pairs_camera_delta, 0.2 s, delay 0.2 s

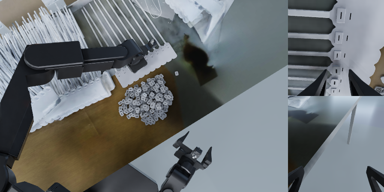R 207 174 1147, 53 -68 51, 82 56 -10, 99. L -39 -128 1218, 3 17 98, 59 79 -16, 34. Camera 1191, 0 -19 -98

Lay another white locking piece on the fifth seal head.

R: position x=+0 y=+0 z=+0 | L: position x=+40 y=-3 z=-43 rotation rx=+3.1 ry=+7.6 rz=+6.1 grip=+1
